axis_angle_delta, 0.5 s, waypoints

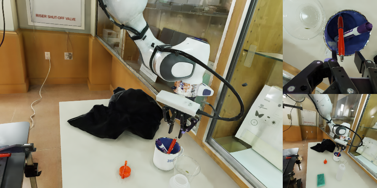R 697 -3 135, 0 0 -100, -50 87 0, 36. Camera 284 -464 545, 43 81 -41, 90 -42 12

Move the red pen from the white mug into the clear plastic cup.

position: 0.8 0.3 -3.3; rotation: 0.95 0.04 -0.30 0.1; gripper: 3.7
